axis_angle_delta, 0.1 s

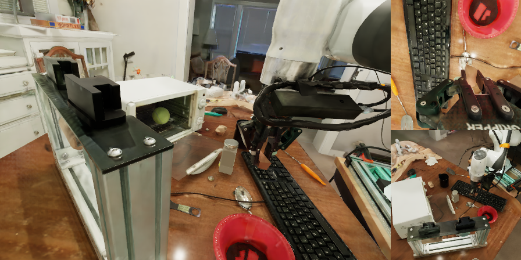R 434 191 148, -1 -1 -100, 88 47 -1, 21. Camera 466 588 384, 28 -85 -45, -93 -36 11

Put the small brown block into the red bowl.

position: -0.1 4.9 -1.9; rotation: 0.67 -0.44 0.60 0.7; gripper: 0.0
